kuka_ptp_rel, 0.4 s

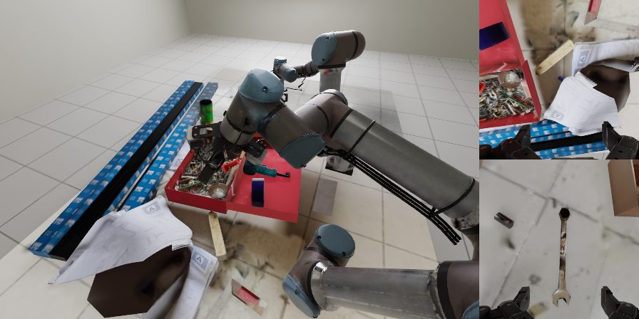R joints 44 -73 107 -124 -90 19, 480 -620 96, 0 0 -100, 90 44 0, 87. L joints 73 -125 112 -103 -82 -16, 377 381 419, 46 0 -89, -2 100 0, 88. Camera 110 769 872, 31 -68 -66, -91 -42 0

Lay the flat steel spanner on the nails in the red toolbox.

R: PTP_REL {A1 0.02, A2 0.15, A3 0.56, A4 -0.67, A5 -0.01, A6 0.02}
R: GRIP(47.6)
